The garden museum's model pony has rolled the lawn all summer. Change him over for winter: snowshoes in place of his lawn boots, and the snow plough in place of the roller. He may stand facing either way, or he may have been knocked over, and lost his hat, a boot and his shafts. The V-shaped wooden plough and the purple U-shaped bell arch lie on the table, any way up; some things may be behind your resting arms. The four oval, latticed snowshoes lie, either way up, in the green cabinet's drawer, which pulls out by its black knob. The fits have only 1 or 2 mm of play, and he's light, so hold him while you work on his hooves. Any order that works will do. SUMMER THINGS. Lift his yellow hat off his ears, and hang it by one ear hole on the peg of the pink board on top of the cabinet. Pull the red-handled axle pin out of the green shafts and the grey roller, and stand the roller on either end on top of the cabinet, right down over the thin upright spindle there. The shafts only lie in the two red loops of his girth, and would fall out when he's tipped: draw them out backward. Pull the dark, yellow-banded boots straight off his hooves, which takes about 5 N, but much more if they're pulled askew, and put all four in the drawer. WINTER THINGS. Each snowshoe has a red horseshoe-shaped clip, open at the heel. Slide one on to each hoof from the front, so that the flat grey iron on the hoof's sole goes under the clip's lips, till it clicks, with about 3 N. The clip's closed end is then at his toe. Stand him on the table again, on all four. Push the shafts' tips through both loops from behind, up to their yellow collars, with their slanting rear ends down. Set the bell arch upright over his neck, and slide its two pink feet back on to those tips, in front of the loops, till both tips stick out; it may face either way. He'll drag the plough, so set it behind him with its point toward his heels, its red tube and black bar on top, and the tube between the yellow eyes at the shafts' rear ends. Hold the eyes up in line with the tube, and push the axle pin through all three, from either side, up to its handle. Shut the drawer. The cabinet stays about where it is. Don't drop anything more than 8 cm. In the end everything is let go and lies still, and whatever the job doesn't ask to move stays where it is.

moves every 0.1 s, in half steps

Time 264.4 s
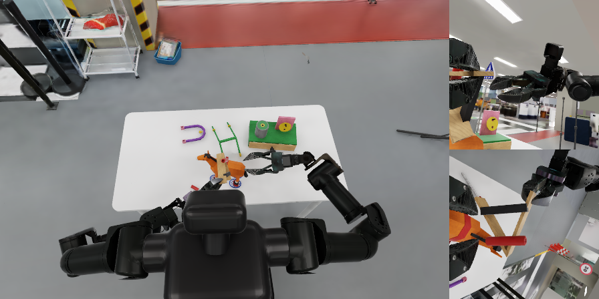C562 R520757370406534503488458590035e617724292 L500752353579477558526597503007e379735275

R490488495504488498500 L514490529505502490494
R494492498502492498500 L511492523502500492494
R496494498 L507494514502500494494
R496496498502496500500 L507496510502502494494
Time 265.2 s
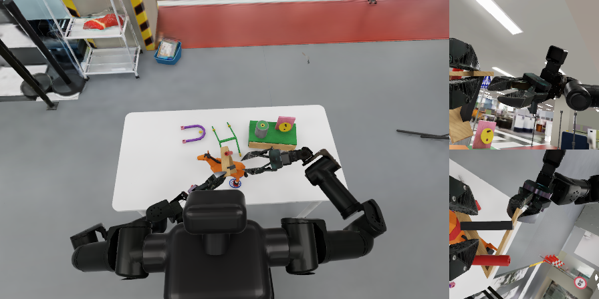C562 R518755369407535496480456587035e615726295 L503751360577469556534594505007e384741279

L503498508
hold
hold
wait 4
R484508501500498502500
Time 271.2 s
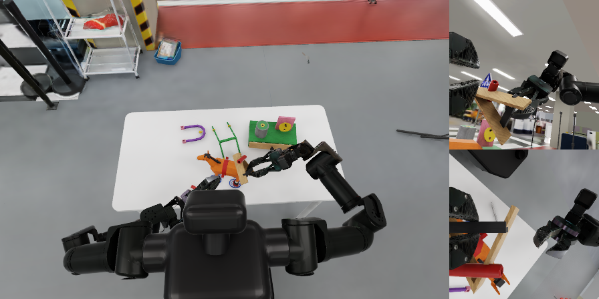C562 R527764365421559486452454575016e616723299 L496752355577468556535594505017e380736277

R551508493509490481490
R561514486512484475490
R551508489511488481490
R551512493511488481490
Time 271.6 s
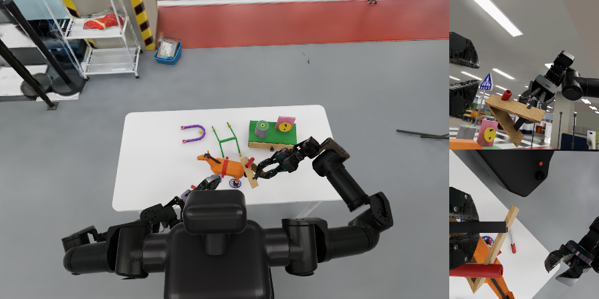C562 R538766363432571484439457567016e618719299 L496752355577468556535594505017e380736277

R563524490514482473490
R542516495509488481490
R532528502509488481490
R538548502514482473490
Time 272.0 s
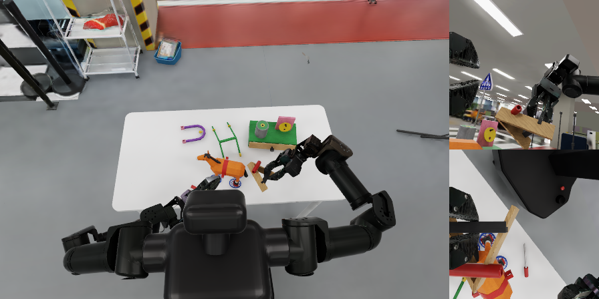C562 R548772362447584484426464556016e618717300 L496752355577468556535594505017e380736277

R530560508514482473490
R521564511514482473490
R510548507509486483490
R509546509509486483490
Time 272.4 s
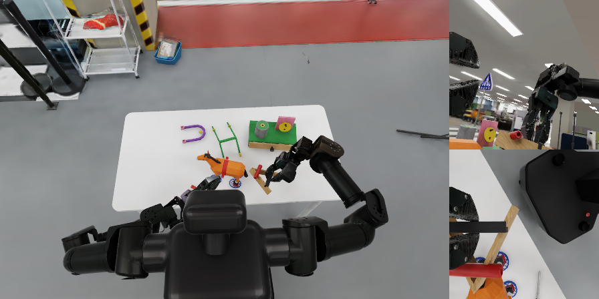C562 R552783364462592487415472545016e616721302 L496752355577468556535594505017e380736277

R519560513511484477490
R508548506507488482490
R510546507507488482490
R515550511511486479490
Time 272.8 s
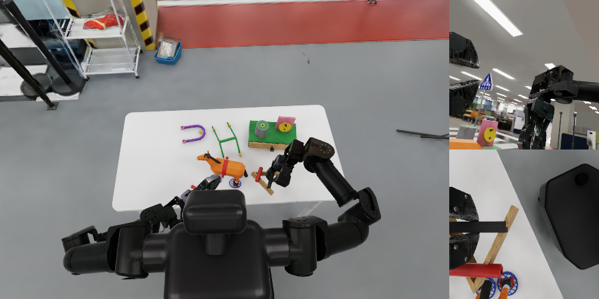C562 R556794367481598492407484534016e612725305 L496752355577468556535594505017e380736277

R510548507509486483490e489508513
R506540504507490486490e493502512
R508534504505492486490
R504528502503492490490
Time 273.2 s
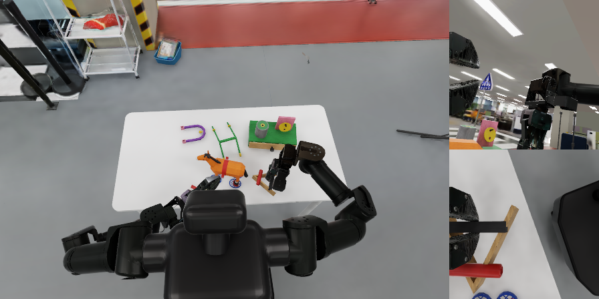C562 R558802369491600497404493527016e611726307 L496752355577468556535594505017e380736277

R502522502502494492490
R504518502502496494490
R500512500502496496490
R502512500502496496490
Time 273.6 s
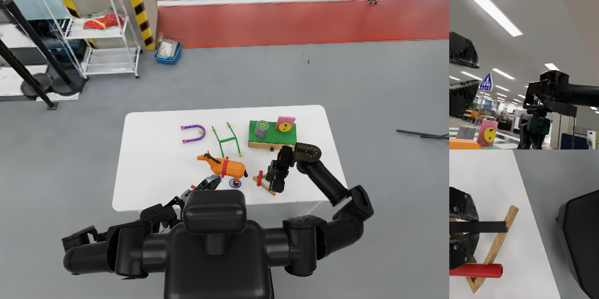C562 R560805370496600499403496524016e609727308 L496752355577468556535594505017e380736277

R502514500502496496490
R500516500502496494490
R500516498500496496490
R498510496
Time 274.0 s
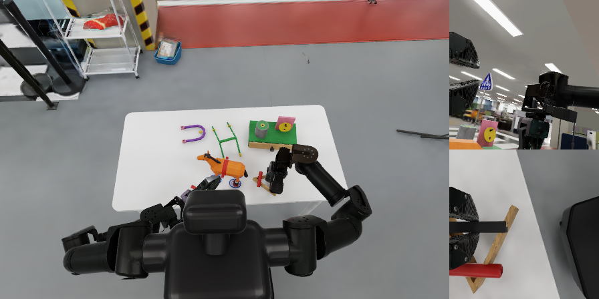C562 R560808370499600500402499522016e609728308 L496752355577468556535594505017e380736277

R500504498
hold
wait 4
R500508500
R502516500
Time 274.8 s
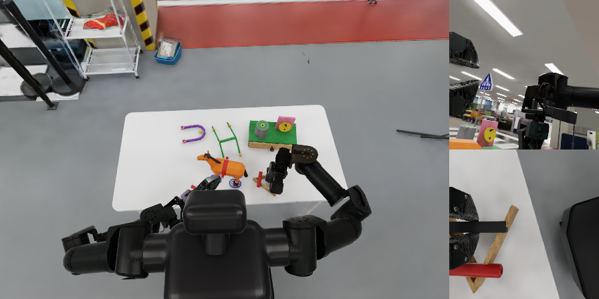C562 R560809371499600500402499521016e608729308 L496752355577468556535594505017e380736277

R502520498
R502520498
R500518498
R500516498502500500490
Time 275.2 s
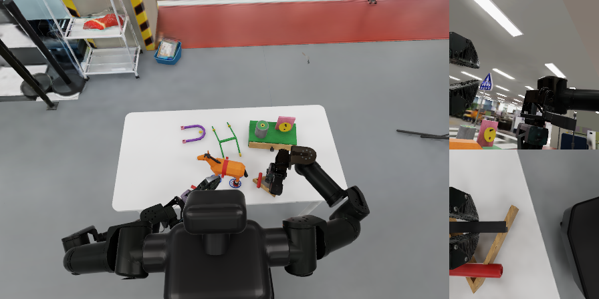C562 R560812371499600500402499521016e607730308 L496752355577468556535594505017e380736277

R500510498
R502510498
R504510500
R504510498
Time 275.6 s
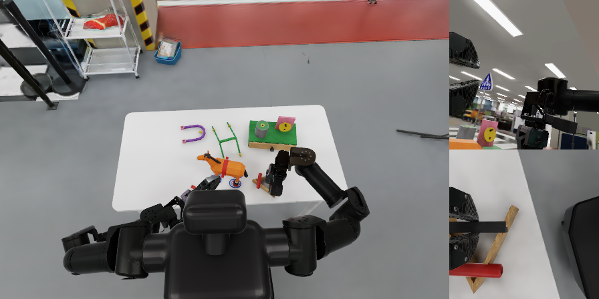C562 R560813371498600501402498521016e607730308 L496752355577468556535594505017e380736277

R504510498
R504508496
R504508496
R504508496
R504508496
R504508496
R504508496
R504508496
R504508496
R504508496
R504508496
R504508496
R504508496498502498520 L494508504494500508517
R504508496498502498520 L488518505485500513517
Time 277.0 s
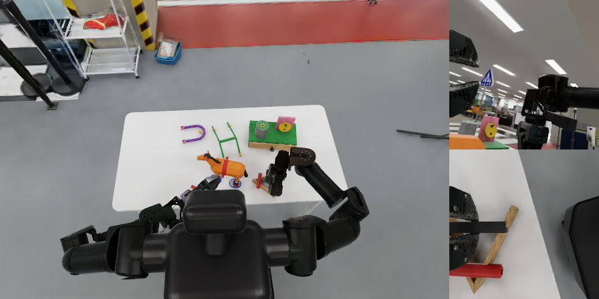C562 R560814371498600501402498521022e607730308 L495754355578473557532595501025e378734276

R504508496498502500518 L479526509479500519513
R502502498500500500508 L477532509475500522505
R500484500 L473534510474500524500
R496466504 L473532510472500526500
